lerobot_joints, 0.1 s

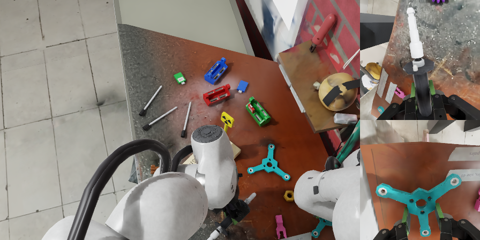R joints -21 0 -16 -165 1 165 139, 281 -440 41, 1 1 -100, -7 100 1, 47. L joints -39 16 -5 -130 -27 137 -142, 317 -168 86, -30 -18 -94, 82 46 -35, 23. Camera 2 62 1208, 50 -13 -86, -25 -97 0
{"right_j1.pos": -21.2, "right_j2.pos": 0.2, "right_j3.pos": -15.9, "right_j4.pos": -164.9, "right_j5.pos": 1.2, "right_j6.pos": 165.1, "right_j7.pos": 139.2, "right_grip.pos": 53, "left_j1.pos": -39.4, "left_j2.pos": 15.6, "left_j3.pos": -5.4, "left_j4.pos": -130.1, "left_j5.pos": -27.1, "left_j6.pos": 136.8, "left_j7.pos": -141.5, "left_grip.pos": 26}

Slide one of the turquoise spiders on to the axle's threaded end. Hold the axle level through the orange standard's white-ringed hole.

{"right_j1.pos": -19.6, "right_j2.pos": -5.7, "right_j3.pos": -14.4, "right_j4.pos": -163.3, "right_j5.pos": -4.2, "right_j6.pos": 157.4, "right_j7.pos": 143.5, "right_grip.pos": 8, "left_j1.pos": -33.5, "left_j2.pos": 13.6, "left_j3.pos": -4.9, "left_j4.pos": -124.3, "left_j5.pos": -30.9, "left_j6.pos": 123.0, "left_j7.pos": -132.1, "left_grip.pos": 0}
